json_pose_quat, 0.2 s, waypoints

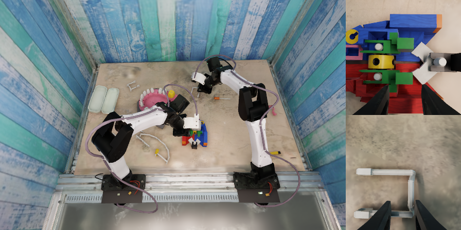R 519 -82 30, 26 44 -86, 95 -29 14, 25. L 223 -1 70, -2 -49 -87, -100 7 -1, 34. Camera -176 59 924, 50 1 -86, -1 -100 -2
{"right": {"position": [0.519, -0.082, 0.030], "rotation": [0.097, -0.766, -0.586, -0.247], "gripper": 0.025}, "left": {"position": [0.223, -0.001, 0.070], "rotation": [0.182, 0.658, -0.709, 0.178], "gripper": 0.034}}

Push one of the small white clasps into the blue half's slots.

{"right": {"position": [0.531, -0.074, 0.026], "rotation": [0.089, -0.768, -0.581, -0.256], "gripper": 0.024}, "left": {"position": [0.220, 0.006, 0.092], "rotation": [0.190, 0.654, -0.709, 0.183], "gripper": 0.035}}
